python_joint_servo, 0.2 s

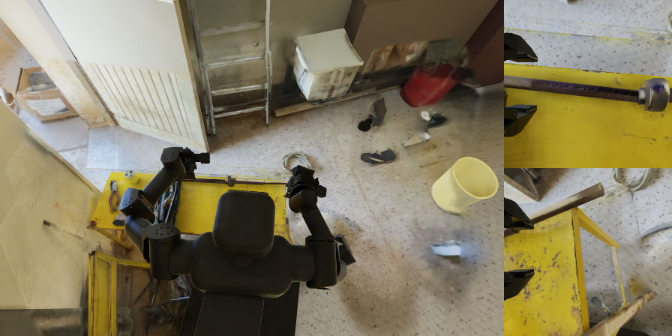R joints -7 -25 23 -109 -130 -39 -85, 439 -186 122, 20 30 -93, -97 17 -15, 46. L joints -41 43 -54 -77 -20 26 -74, 525 309 103, 8 -13 -99, -100 -6 -8, 52. Camera -172 -31 1370, 51 2 -86, 6 -100 1
right.servo_j([-0.126, -0.429, 0.403, -1.908, -2.265, -0.680, -1.490])
right.gripper.move(0.046)
left.servo_j([-0.721, 0.754, -0.935, -1.337, -0.347, 0.462, -1.290])
left.gripper.move(0.052)

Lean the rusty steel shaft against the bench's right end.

right.servo_j([-0.288, -0.382, 0.508, -1.811, -2.244, -0.755, -1.484])
right.gripper.move(0.047)
left.servo_j([-0.744, 0.717, -0.991, -1.254, -0.394, 0.401, -1.276])
left.gripper.move(0.050)
